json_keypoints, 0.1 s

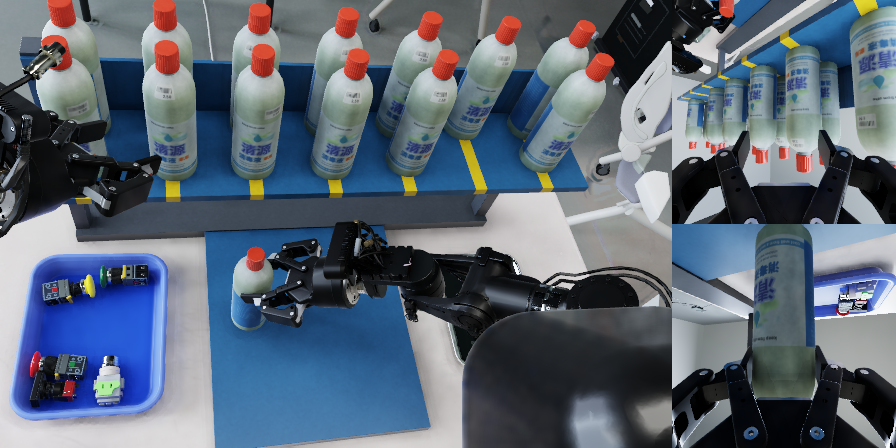R 439 133 167, 28 83 -49, -95 32 0, 59. L 428 284 481, 68 -54 -49, 62 78 0, 72. Camera -7 193 994, 54 -20 -82, -10 -98 17
{"right": {"points": [405.1, 34.1, 225.6, 475.8, 120.6, 166.7, 401.4, 145.7, 166.6]}, "left": {"points": [346.0, 349.4, 539.3, 456.6, 320.1, 480.9, 399.5, 248.1, 481.1]}}

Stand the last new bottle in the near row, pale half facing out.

{"right": {"points": [393.4, 27.5, 225.2, 461.4, 113.4, 167.0, 402.2, 136.7, 167.0]}, "left": {"points": [346.0, 349.0, 539.6, 457.0, 320.4, 481.0, 399.2, 247.4, 481.3]}}
